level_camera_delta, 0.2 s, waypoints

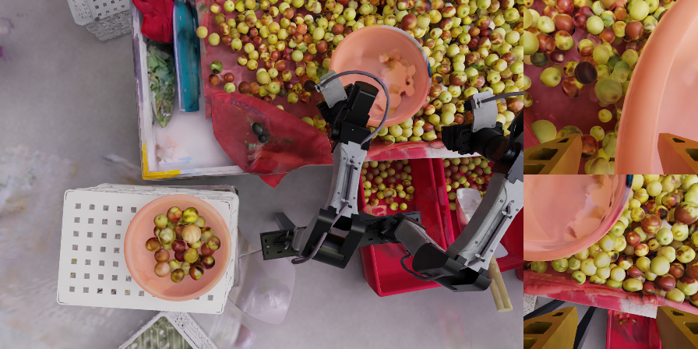R 492 941 124, -13 88 45, 97 2 23, 50. L 225 1083 222, -5 82 57, 84 -28 47, 49. Camera 1312, 2 100 1, 100 -2 0

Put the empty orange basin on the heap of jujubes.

R500500500500500500501 L500489499502500499501
